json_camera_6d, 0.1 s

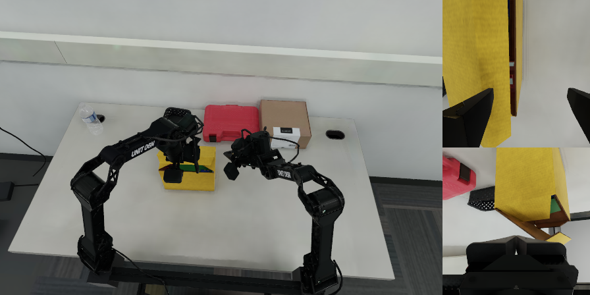R 21 27 1042, -75 -12 66, -53 70 -48, 0. L -160 65 989, -2 46 89, -4 89 -46, 67. Camera 1136, 2 -55 -84
{"right": {"position": [0.021, 0.027, 1.042], "rotation": [0.400, 0.706, 0.584, -0.533, 0.698, -0.479], "gripper": 0.000}, "left": {"position": [-0.160, 0.065, 0.989], "rotation": [0.999, 0.045, 0.000, -0.040, 0.886, -0.462], "gripper": 0.067}}

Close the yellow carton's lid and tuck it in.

{"right": {"position": [0.021, 0.027, 1.042], "rotation": [0.400, 0.706, 0.584, -0.533, 0.698, -0.479], "gripper": 0.000}, "left": {"position": [-0.147, 0.041, 1.005], "rotation": [0.999, 0.045, -0.004, -0.041, 0.887, -0.460], "gripper": 0.067}}
